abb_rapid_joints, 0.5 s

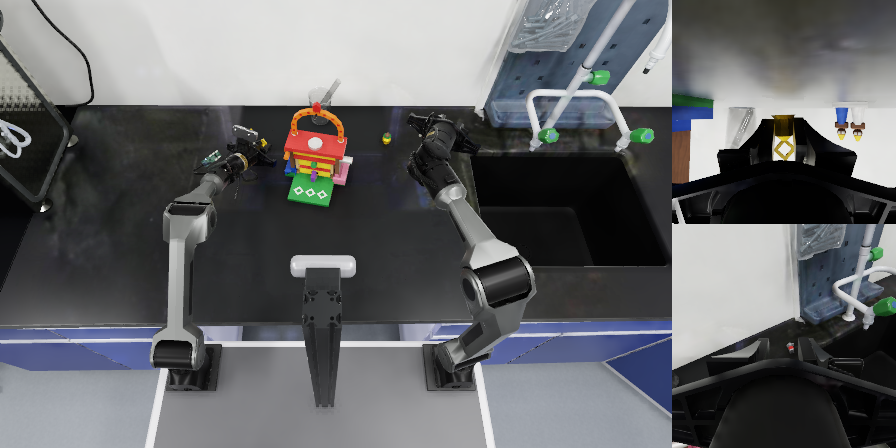R joints 18 92 -80 -61 45 -99, 464 -289 342, 82 -40 -41, -48 -87 -10, 30. L joints -2 151 -110 69 -23 -58, 661 188 33, 81 -40 -43, 44 90 -2, 17. Camera -199 -12 1038, 50 -2 -87, -1 -100 2
T_ROB_R: MoveAbsJ [18.0,91.8,-80.2,-61.1,45.0,-98.9], vmax, fine, tool0;
T_ROB_R: g_MoveTo 29.6;
T_ROB_L: MoveAbsJ [-2.3,151.3,-109.8,69.1,-23.0,-58.2], vmax, fine, tool0;
T_ROB_L: g_MoveTo 16.8;

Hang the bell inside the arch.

T_ROB_R: g_MoveTo 30.3;
T_ROB_L: MoveAbsJ [-2.5,150.4,-109.7,69.2,-22.5,-58.3], vmax, fine, tool0;
T_ROB_L: g_MoveTo 0.0;
